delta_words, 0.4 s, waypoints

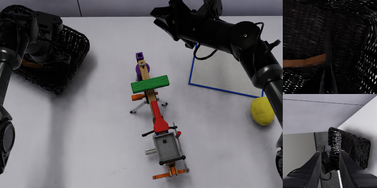R 40 650 481, -74 37 56, 34 93 -15, 22. L -258 842 471, -5 98 19, 97 9 -22, 8. Camera 931, 0 92 40, 100 0 0

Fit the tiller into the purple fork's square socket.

R right 0 tipaway 0 close 1 L up 51 away 23 tipaway 11 cw 3 tipleft 5 close 8
